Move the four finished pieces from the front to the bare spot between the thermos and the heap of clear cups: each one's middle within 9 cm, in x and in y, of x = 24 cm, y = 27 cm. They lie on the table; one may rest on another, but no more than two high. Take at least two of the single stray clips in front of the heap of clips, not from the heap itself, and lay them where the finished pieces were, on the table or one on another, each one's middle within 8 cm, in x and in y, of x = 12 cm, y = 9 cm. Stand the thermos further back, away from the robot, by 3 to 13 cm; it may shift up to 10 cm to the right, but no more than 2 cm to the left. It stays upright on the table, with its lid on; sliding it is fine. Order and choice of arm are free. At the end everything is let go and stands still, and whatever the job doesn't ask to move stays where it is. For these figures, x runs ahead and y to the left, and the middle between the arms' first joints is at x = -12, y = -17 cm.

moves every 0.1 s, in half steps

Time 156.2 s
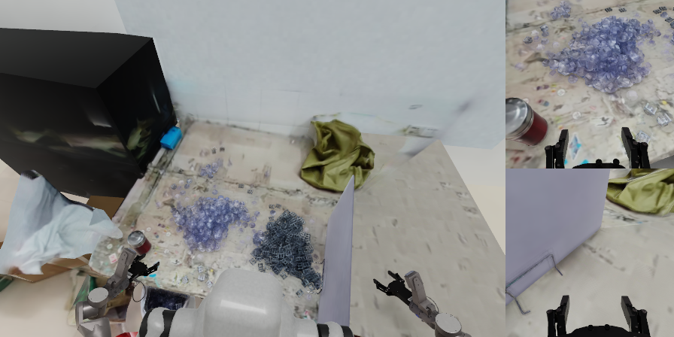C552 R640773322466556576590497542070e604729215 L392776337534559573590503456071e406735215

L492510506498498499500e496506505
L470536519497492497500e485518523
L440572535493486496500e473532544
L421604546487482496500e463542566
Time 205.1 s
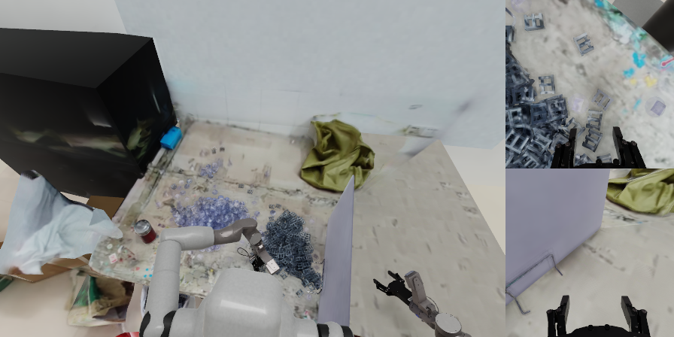C552 R640773322466556576590497542070e604729215 L518811337520593468416500446048e430721336

L503524497500510500495
L501532496500510500494
L501532496500508500494
L501532496502508501494e524494504
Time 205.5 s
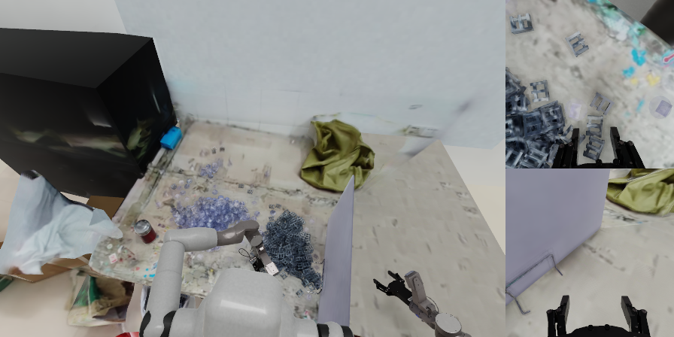C552 R640773322466556576590497542070e604729215 L518817336519592467412500452040e433723335

L502532494502510501494e526492505
L499530498501512502494
L500526500500508500494
L500516500500504500494
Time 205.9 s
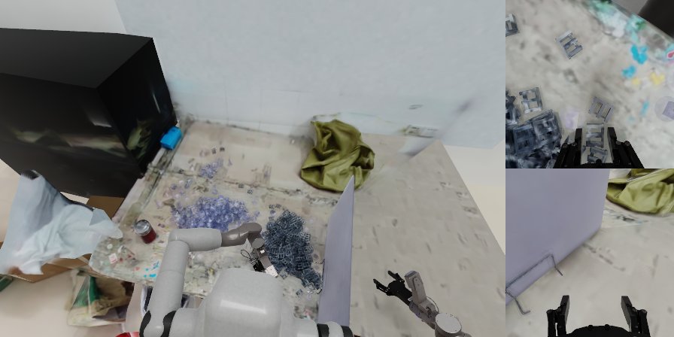C552 R640773322466556576590497542070e604729215 L518822335516593466409500457033e437723336

L499508502500502500494
L501502502500500500494
L499502502500500500494
L500502500500500500494
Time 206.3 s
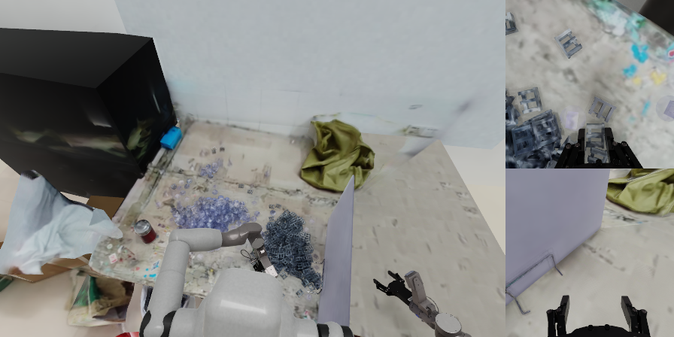C552 R640773322466556576590497542070e604729215 L518822336516593466409500458025e438723336

L500502500500500500494
L500490500500500500494
L499476502500500500494
L499468502501500498495
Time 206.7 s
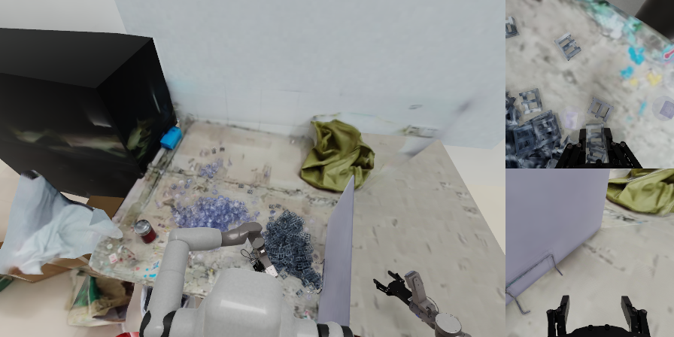C552 R640773322466556576590497542070e604729215 L518820335516593465409500458023e437722336

L501468504502500499507
L501468502e495468509
L501466502e499466510
L498470506
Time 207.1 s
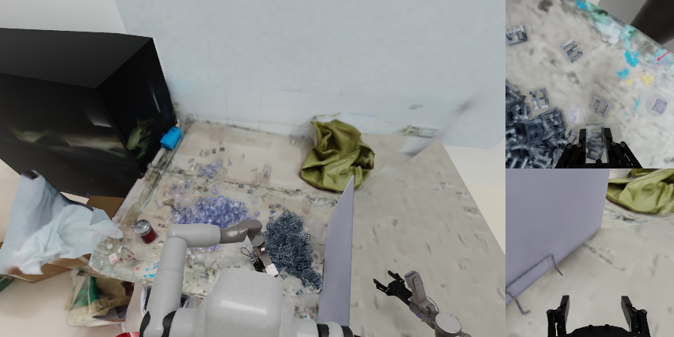C552 R640773322466556576590497542070e604729215 L518813335516593466409500458023e436717338

L499476502
L499476502
L501470502
L501468504e498468506
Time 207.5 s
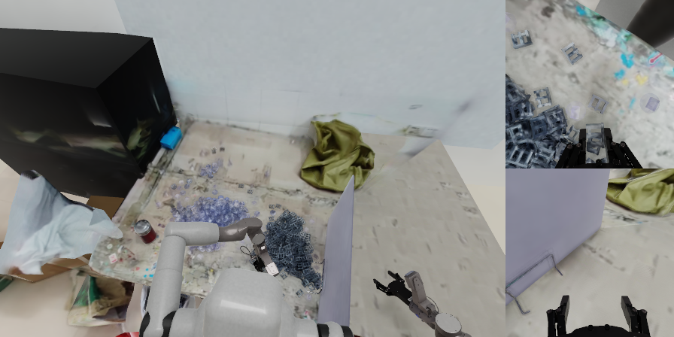C552 R640773322466556576590497542070e604729215 L518809335515593466409500458023e435714338

L501468502e498464506
L498470506
L499470502
L499468504
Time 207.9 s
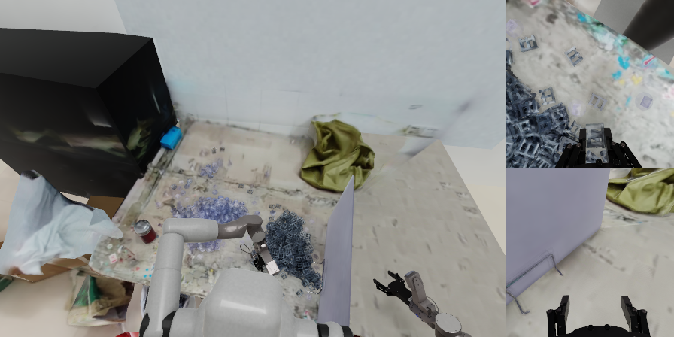C552 R640773322466556576590497542070e604729215 L518802335515593466409500458023e434708339

L501472502
L501484502e503478503
L501494502e506482502
L499500504
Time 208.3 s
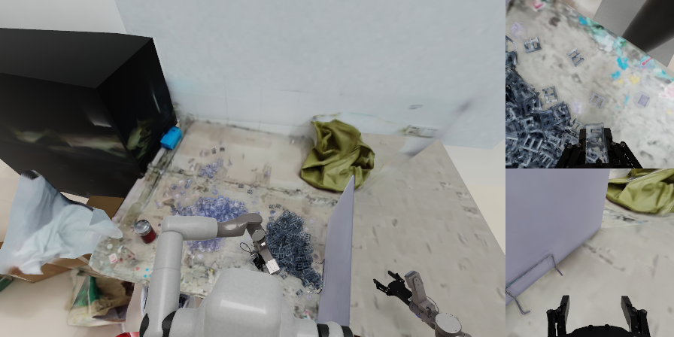C552 R640773322466556576590497542070e604729215 L518800335516593466409500458023e434705340

hold
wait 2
L495504503500496500500e494502498
L479510509498490499500e476502497
L454520516498482499500e450504492
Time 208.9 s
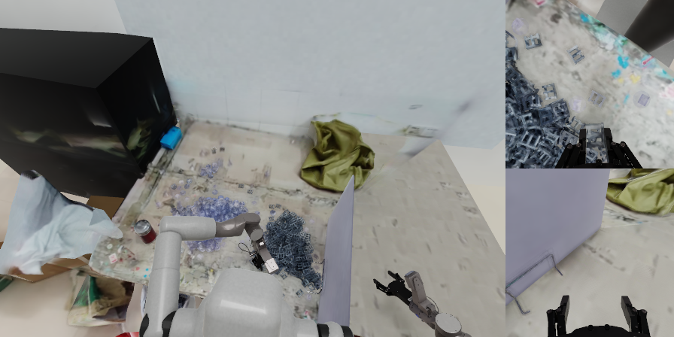C552 R640773322466556576590497542070e604729215 L516801337518593467411501454023e431705339

L428530520498472499500e427506486
L408538518498466499500e406506478
L390542513496460499500e393508466
L380544506496454499500e384506453
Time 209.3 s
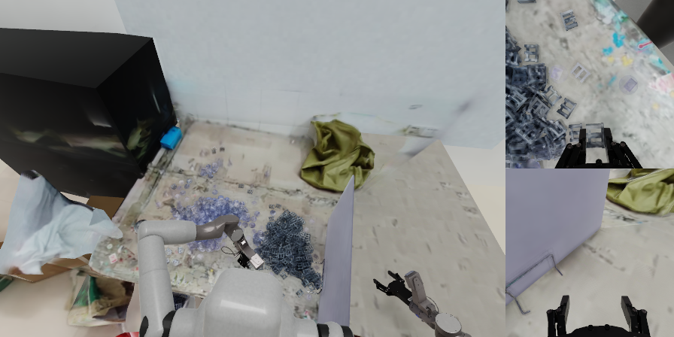C552 R640773322466556576590497542070e604729215 L498808341527592472426502433023e413706334

L371544495496450501500e380504438
L366540482496448501500e380502423
L369536470498446501500e386500410
L374532459498448501500e395496400
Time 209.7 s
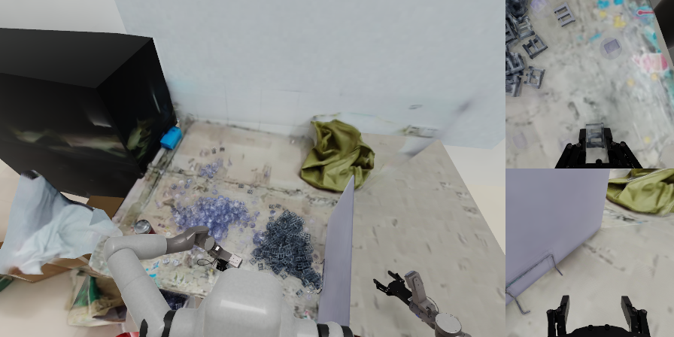C552 R640773322466556576590497542070e604729215 L472816339536592483456501410023e390706318

L385524450498450501500e409494396
L398518447498452501500e422492393
L414510445498456501500e437490397
L430506447498460501500e453488406
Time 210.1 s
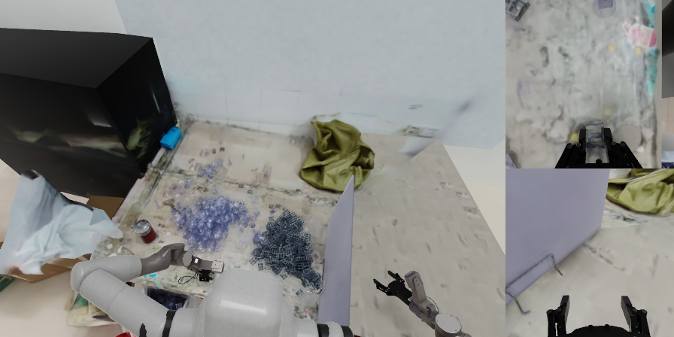C552 R640773322466556576590497542070e604729215 L453819330538592495487501401023e375704299

L446502454499468502500e466490420
L462500465499476502500e477492440
L477500477499486502500e487496463
L491500489e496498484
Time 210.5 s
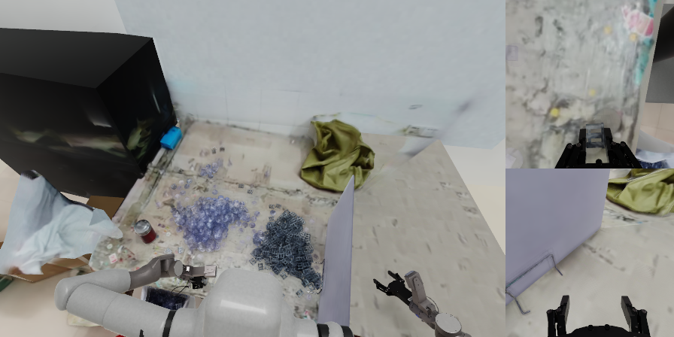C552 R640773322466556576590497542070e604729215 L446819324538593501501500400023e371703288

hold
hold
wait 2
L500504500
L499506502
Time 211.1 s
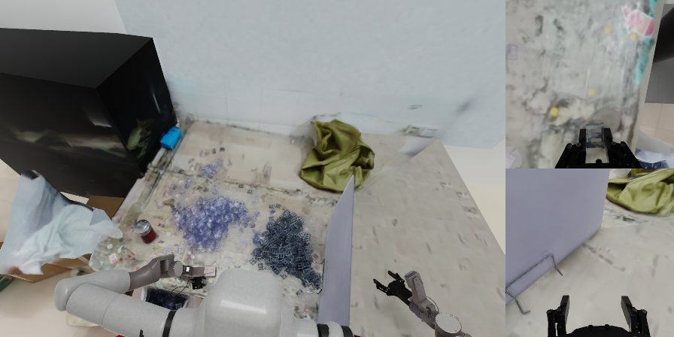C552 R640773322466556576590497542070e604729215 L446819324537593501502501400023e371703288

L500510500
L500510500
L499512498
L499512498
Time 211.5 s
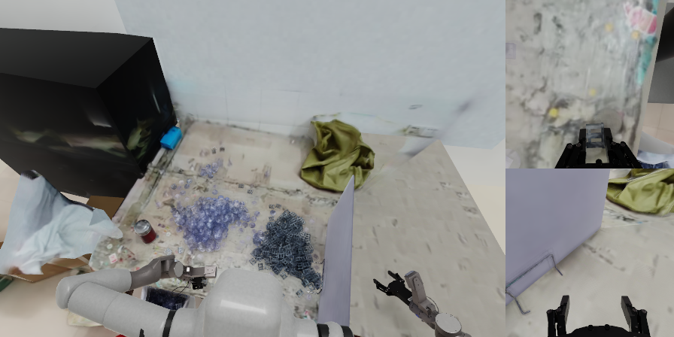C552 R640773322466556576590497542070e604729215 L446821325537593501502501400023e371703289

L499508498
Le498508493
Le498508493
hold
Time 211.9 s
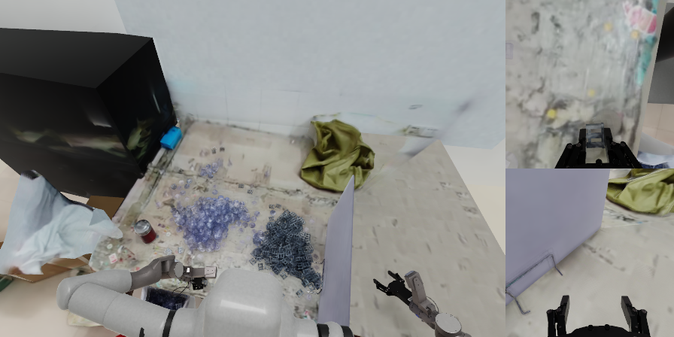C552 R640773322466556576590497542070e604729215 L446822324538593501502500400023e371704289

hold
hold
hold
L499500502500500500530
L500498500500500500530
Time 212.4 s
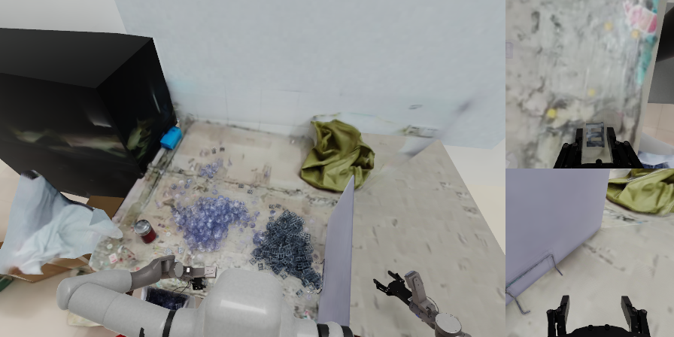C552 R640773322466556576590497542070e604729215 L446822324537593501502500400032e371705289

L500486500500500500521
L500474500500500500505
L503466503
L503466503
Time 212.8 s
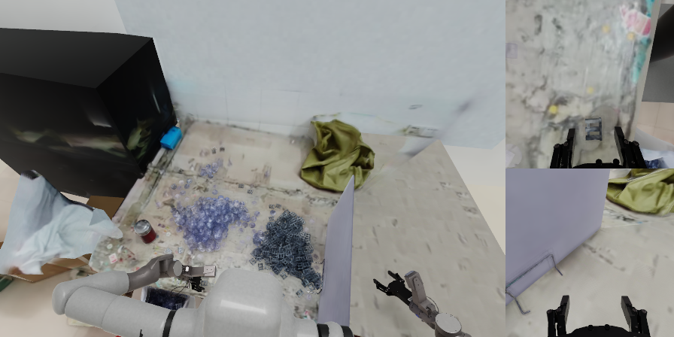C552 R640773322466556576590497542070e604729215 L445818324537593500502500400052e370703286

L505468504
L503468503
L503468503
L503476503
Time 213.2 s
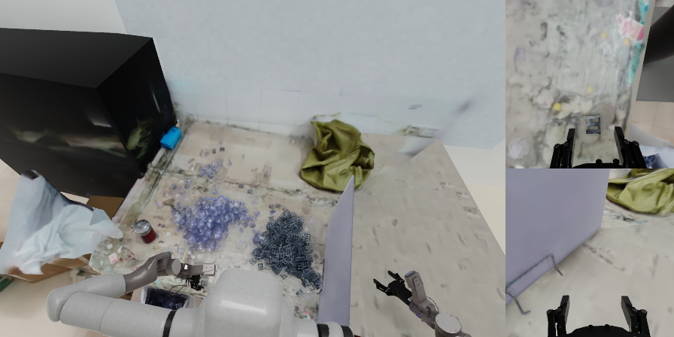C552 R640773322466556576590497542070e604729215 L445812324537593500502500400052e369702282

L503488503
L502496501
hold
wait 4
L503500503e500500506
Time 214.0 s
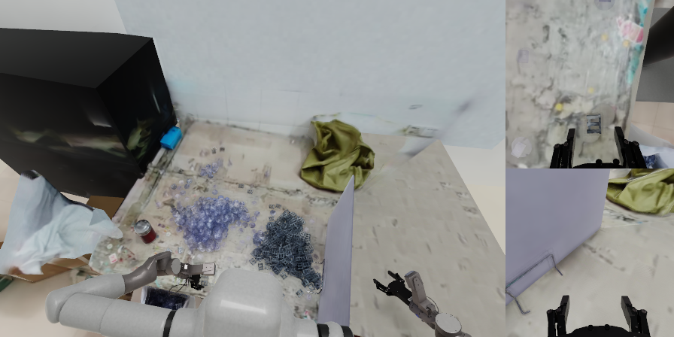C552 R640773322466556576590497542070e604729215 L446810324537593501502500400052e369702282

L513502506500504500500e505504520
L528508510499508498500e509508542
L543510518499512498500e518512563
L556512524499516498500e526514580
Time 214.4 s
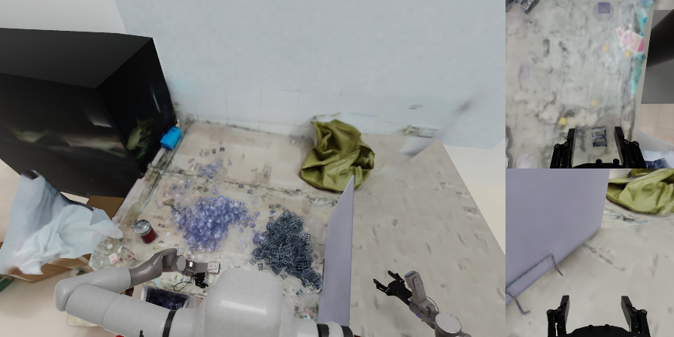C552 R640773322466556576590497542070e604729215 L452812327539592498495499400052e372703290

L570514526499518498500e536516593
L584516525499520498500e549518601
L600514521499522498500e564520607
L614512517499524496500e576520606
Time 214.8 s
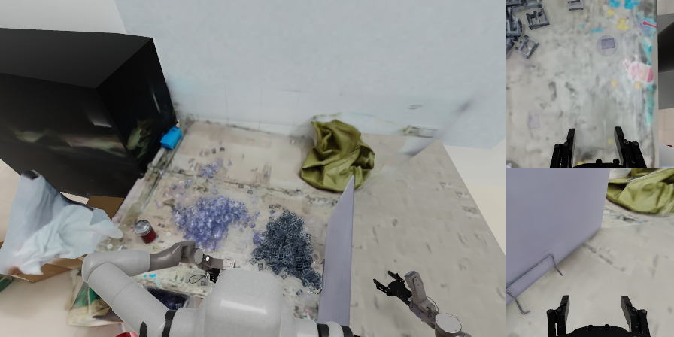C552 R640773322466556576590497542070e604729215 L470814331540591491481498402052e383706310

L624508509499524496500e590518604
L632506501499524496500e602518597
L639502491499526496500e613516587
L642500481500524494500e620514575
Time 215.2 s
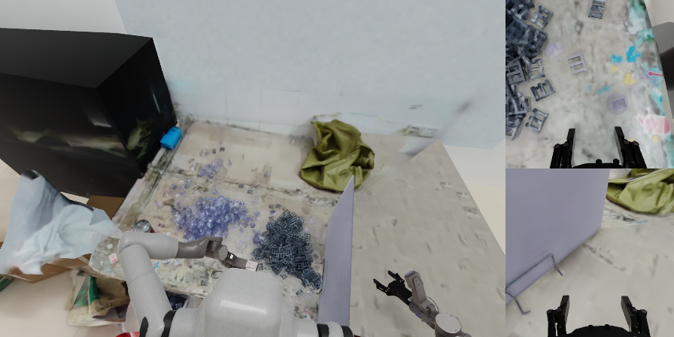C552 R640773322466556576590497542070e604729215 L497815330541590483465498406052e403709328

L642496469500522494500e622512561
L634492458500522494500e620510548
L627490454500522494500e615508534
L615488451499518496500e608506524
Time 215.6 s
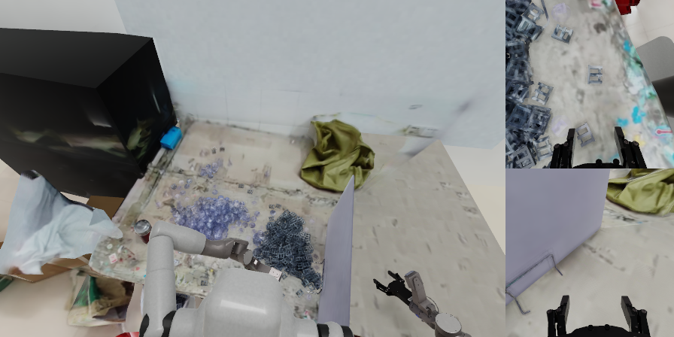C552 R640773322466556576590497542070e604729215 L520813323541588476452499412052e423711337

L601488451499514496500e594504514
L579490454501512496500e577502507
L558492464501510496500e555502503
L535496479501506498500e533502501
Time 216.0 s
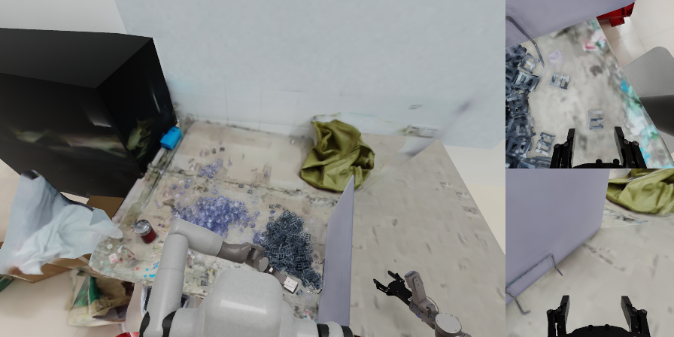C552 R640773322466556576590497542070e604729215 L537811313541587472444500417052e439712339

L514498494e515500500
L504500499
hold
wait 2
L502514499500500500495
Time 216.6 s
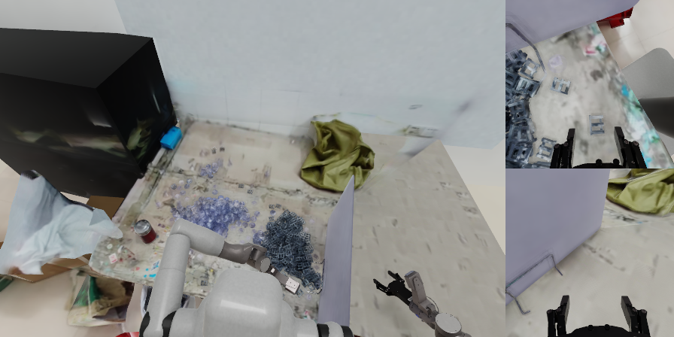C552 R640773322466556576590497542070e604729215 L538811313542587472444500417052e440712339

L504524495500500500495
L500532492500500500493
L502530492498500499493
L500528494498500501493
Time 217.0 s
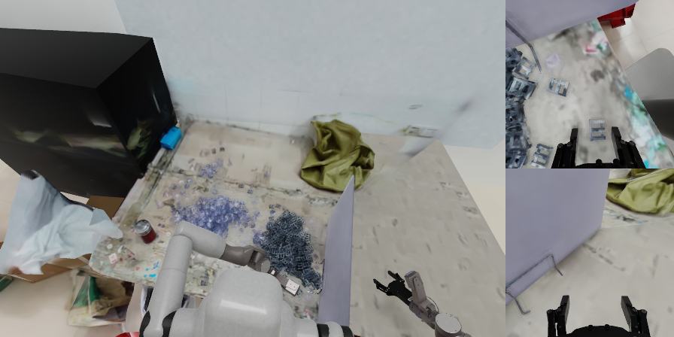C552 R640773322466556576590497542070e604729215 L539816312542586472444500417043e442715338

L500526494499500502493e498532491
L500522492500500500493e494534490
L502518492498498499493
L503516497500500500493
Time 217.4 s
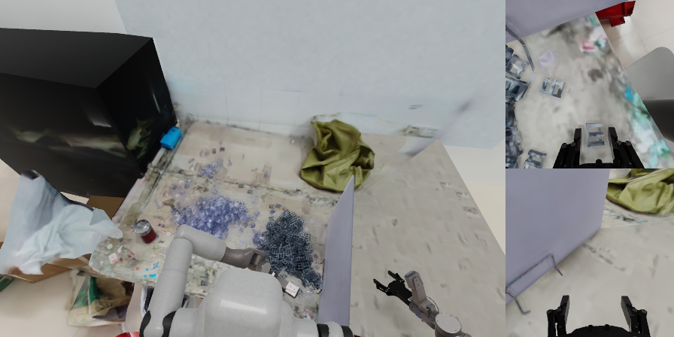C552 R640773322466556576590497542070e604729215 L539820311542587472444500417034e442720337

L502516499500500500493
L501514496500500500493
L499510498500500500493e495516495
L499504498500500500493e495514496
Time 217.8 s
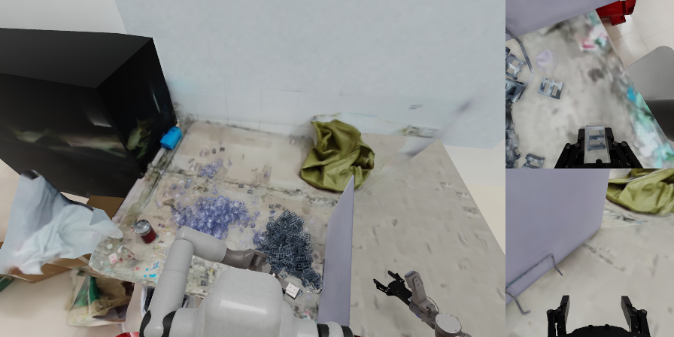C552 R640773322466556576590497542070e604729215 L540822311542587472444500417025e442722336

L501502498498500499493
L500500500500500500493
L500500500500500500493
L501500498500500500495
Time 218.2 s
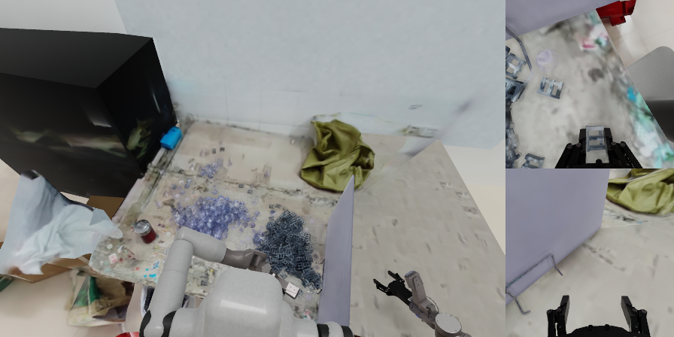C552 R640773322466556576590497542070e604729215 L539822311542587472444500417023e442722336

L501488498500500500506
L501476498
L500468500
L500472500
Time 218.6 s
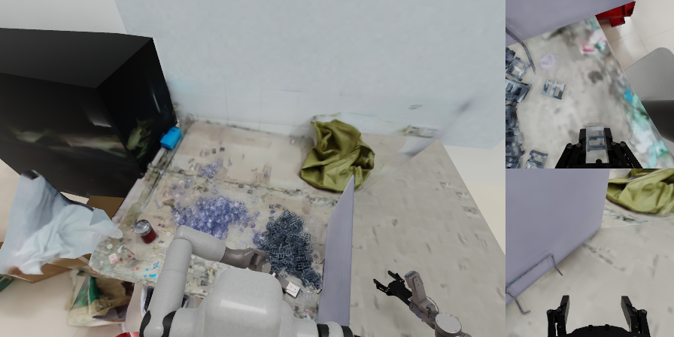C552 R640773322466556576590497542070e604729215 L540818310541587472444500417023e441721337

L500486500
L500496500e492508498
Le493510496
hold
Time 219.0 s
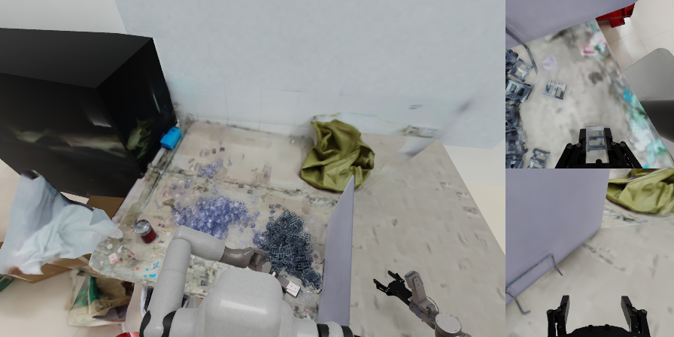C552 R640773322466556576590497542070e604729215 L540817311542587472444500417023e440721337

hold
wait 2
L501496498499498498500e494504498
L505488497493494494500e477518494
L507478498485488487500e455536483
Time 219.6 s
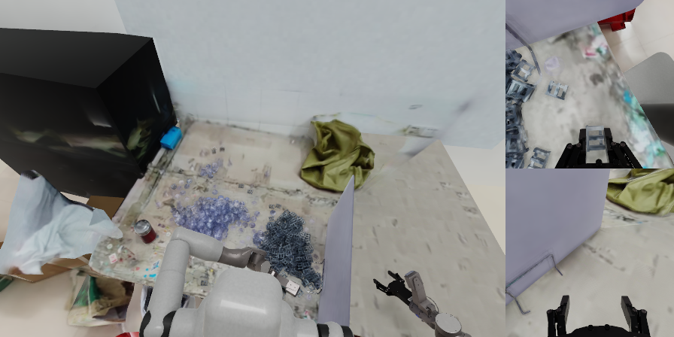C552 R640773322466556576590497542070e604729215 L540815311545584471446499416023e436724335

L505472505481482480500e431552473
L492470521479474478500e410562456
L471472538477468477500e394566440
L445480557481464478500e383562422
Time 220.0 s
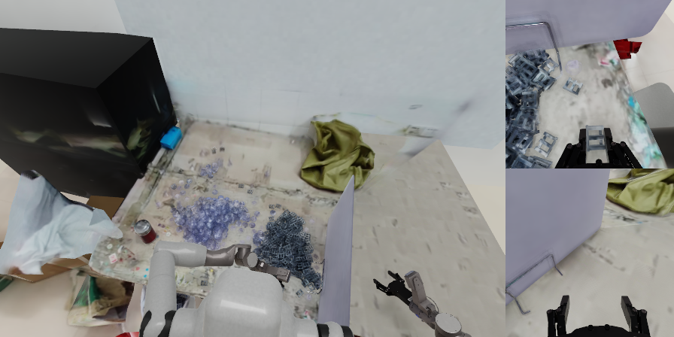C552 R640773322466556576590497542070e604729215 L536809317562572470462494408023e418734326

L409496574486462484500e377550404
L374512579490460491500e379534392
L340528576496462499500e381512384
L312536564502466509500e389490382
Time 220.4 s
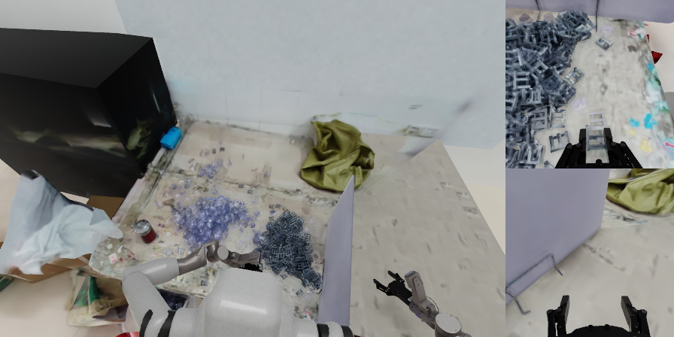C552 R640773322466556576590497542070e604729215 L514812331571568482484492402023e397740308

L295538549505472518500e400470387
L294530532508478523500e414452397
L305522516508484525500e428440414
L324512505507492527500e445438431
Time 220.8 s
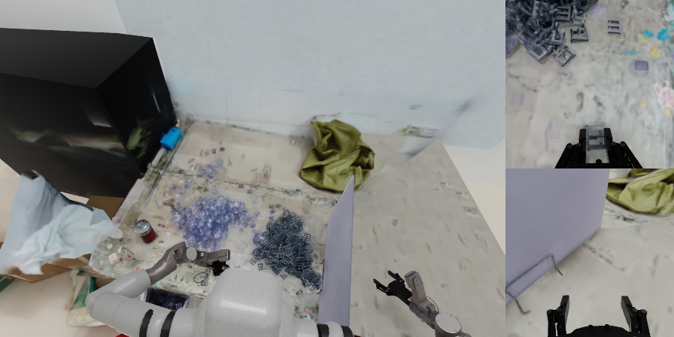C552 R640773322466556576590497542070e604729215 L468819339560580498501497400023e378731286

L355504499506498524500e460442449
L395498498505500518500e472452465
L439498496503500511500e485470479
L478498496e494488492
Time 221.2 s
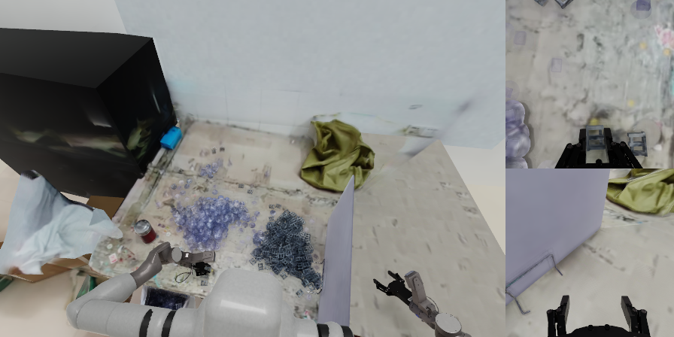C552 R640773322466556576590497542070e604729215 L450819339550587501502500400023e373723280

hold
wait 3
L502502499
L501506498
L500510500
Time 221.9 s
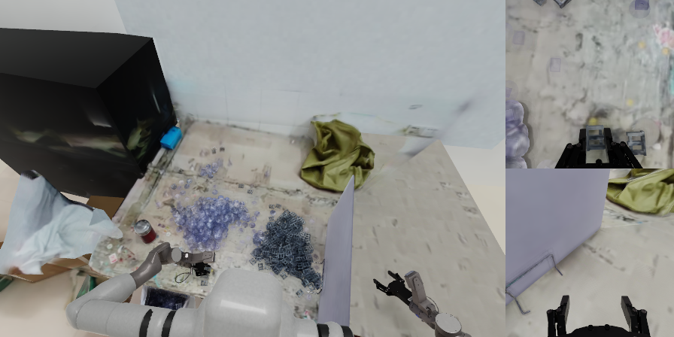C552 R640773322466556576590497542070e604729215 L449819339550587501501500400023e373722280

L500512500
L502512499
L500512500
L500508500
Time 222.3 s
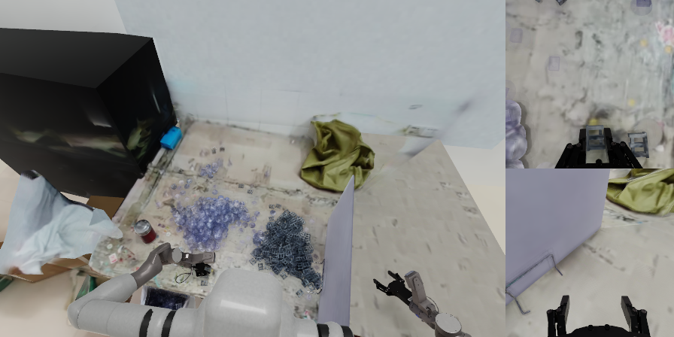C552 R640773322466556576590497542070e604729215 L449821339550587501501500400023e373723280

L500506500
L502504499
hold
hold
L500502500500500500531
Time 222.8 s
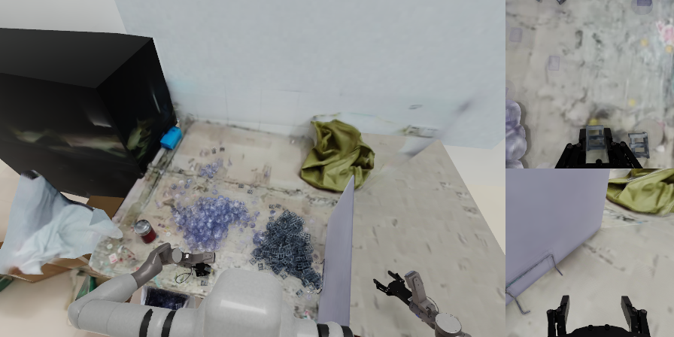C552 R640773322466556576590497542070e604729215 L450821339550587501501500400027e373724280

L500500500500500500531
L500488500500500500522
L500476500500500500506
L499468502
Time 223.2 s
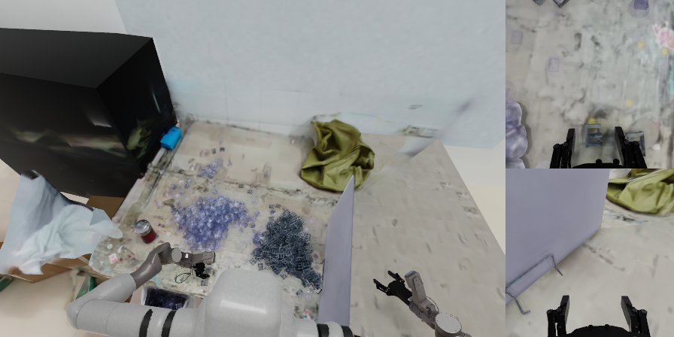C552 R640773322466556576590497542070e604729215 L450819338550587500501500400053e373722280

L499466502
L499472502
L499472502
L499470502
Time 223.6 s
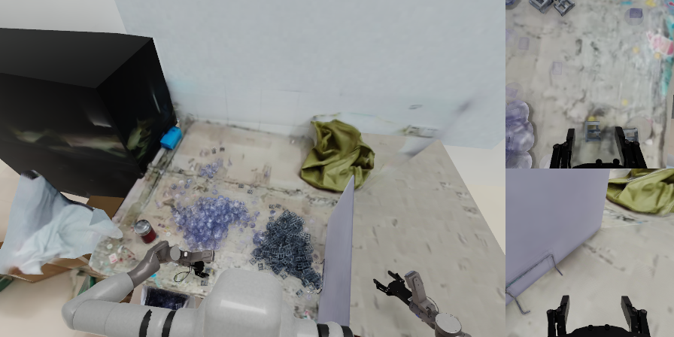C552 R640773322466556576590497542070e604729215 L450813338550587500501500400054e372719279

L501466504
L501466504
L501472504
L499484502
